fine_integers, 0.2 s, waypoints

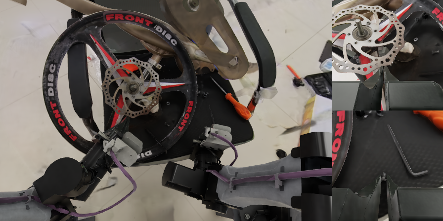R 224 -158 478, 92 -28 -28, -29 -96 1, 8. L 250 66 584, 81 -59 -5, -53 -68 -51, 2. Camera 57 3 1044, 42 -8 -90, -9 -99 5
22398,-15761,47817,23556,-3396,17622,822,25020,6553,58406,18661,-12224,21162,173

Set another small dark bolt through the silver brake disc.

22685,-15096,49756,23980,-4011,17757,0,25008,6557,58392,18652,-12226,21155,188
